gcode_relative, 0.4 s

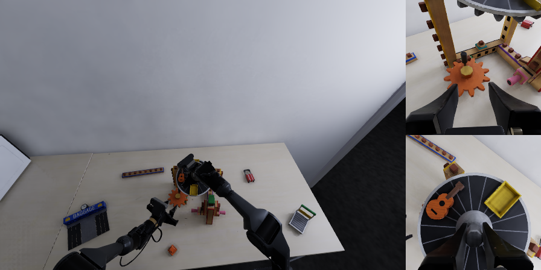R 394 17 242, 47 18 -86, 63 -76 18, 20. L 297 133 118, 74 -44 -51, -50 -86 2, 44. Camera -40 7 971, 69 -4 -72, -3 -100 2

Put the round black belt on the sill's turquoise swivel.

T1 G91 G1 X-0.1 Y-8.3 Z-5.5 A0.0 B-0.1 C0.2 S7.0
T2 G91 G1 X0.0 Y0.0 Z0.0 A0.0 B0.0 C0.0 S44.9
